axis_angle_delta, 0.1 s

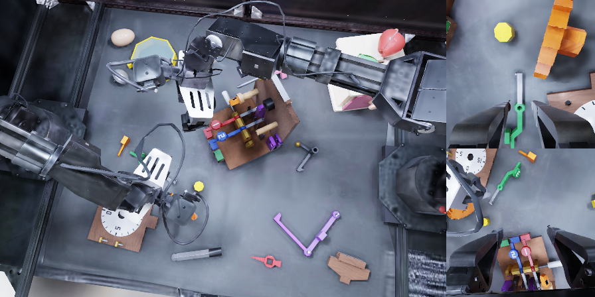R 71 100 141, -28 36 -89, 94 29 -18, 67. L -67 148 55, 20 -8 -98, -91 35 -21, 23. Camera -128 -18 718, 23 4 -97, 13 -99 -1

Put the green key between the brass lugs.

right position: 0.0 0.0 0.0; rotation: -0.28 0.96 -0.03 0.1; gripper: 6.7
left position: 0.9 0.5 -2.3; rotation: 0.84 -0.16 0.52 1.8; gripper: 2.5
